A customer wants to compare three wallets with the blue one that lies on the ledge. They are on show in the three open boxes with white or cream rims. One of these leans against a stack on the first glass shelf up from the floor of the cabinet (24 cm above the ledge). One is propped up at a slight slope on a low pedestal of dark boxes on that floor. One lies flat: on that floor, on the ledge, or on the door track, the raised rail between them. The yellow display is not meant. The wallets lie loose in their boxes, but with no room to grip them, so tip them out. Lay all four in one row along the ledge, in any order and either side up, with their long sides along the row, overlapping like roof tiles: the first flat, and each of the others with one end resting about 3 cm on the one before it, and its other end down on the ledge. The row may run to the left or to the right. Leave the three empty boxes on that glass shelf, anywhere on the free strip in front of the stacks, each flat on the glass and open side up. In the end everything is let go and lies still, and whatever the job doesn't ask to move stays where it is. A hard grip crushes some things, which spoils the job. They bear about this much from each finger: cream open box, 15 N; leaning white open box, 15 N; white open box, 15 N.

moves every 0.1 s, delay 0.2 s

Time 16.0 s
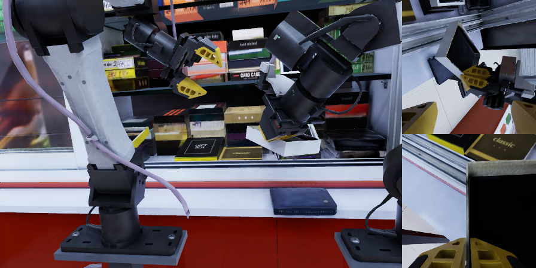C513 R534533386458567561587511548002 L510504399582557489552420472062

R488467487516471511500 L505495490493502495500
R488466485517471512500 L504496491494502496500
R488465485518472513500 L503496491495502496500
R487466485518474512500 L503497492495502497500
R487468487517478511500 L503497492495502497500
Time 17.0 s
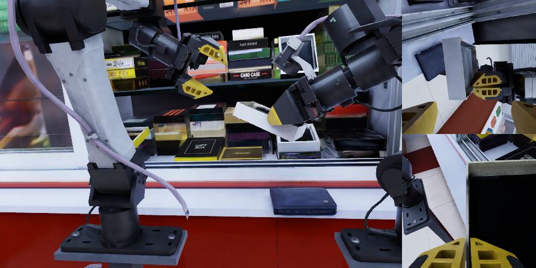C513 R533523377422546543553510584002 L512503398583554485549417474062

R498472501516493509500 L502499495497501498500
R498475502515495507500 L501500497
R497477500513496506500
R496479500511496505500
R496480501510498504500
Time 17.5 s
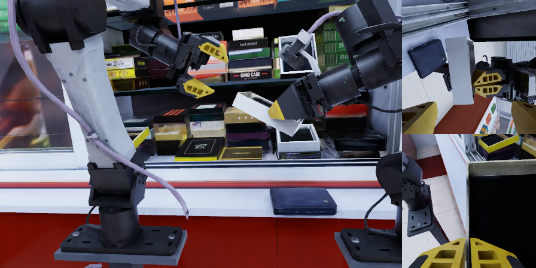C513 R533520376417538541546506589002 L512503397584551483547415477062

R497481502510499504500
R497481503510499504500
R498481504510500504500
R498481504509500504500
R498482503509499504500
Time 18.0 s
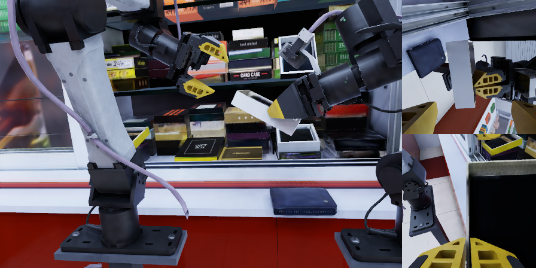C513 R533519376416537540544505589002 L512503397584551482547415477062

R498482503509499504500
R498482503509499504500
R498482503509500503500
R498482503509500503500
R498482503509500503500
R498482504509501503500
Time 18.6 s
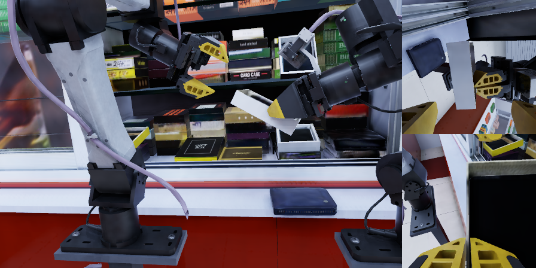C513 R533519376415536539544505590002 L512503396584551482547415477062

R498482504509501503500
R499482504509501503500
R499482505509501504500
R499482505509501504500
R499482504509501503500
R498482504509500503500
R498482504509500504500
R499482504509501504500
R498482504509500503500
R498481504509500503500
R499481504509500503500
R499490502504500502500 L503503503501498501500
R500500500500500500500 L505507507501497502500
L510513506500495503500
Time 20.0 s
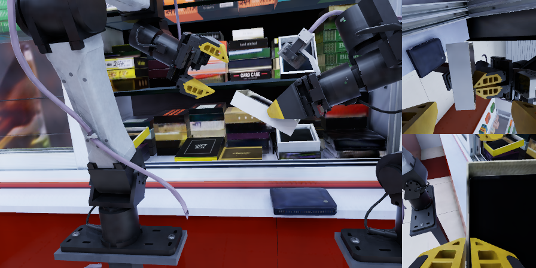C513 R533520376415536539543505590002 L513503396584551482547415477062

R500498501 L513516505500493504500
R499492502503500502500 L516517502501494504500
R499489503504500502500 L515514504502493504500
R498489503505500502500 L512510508503493503500
R498489503505500502500 L510508509503494503500
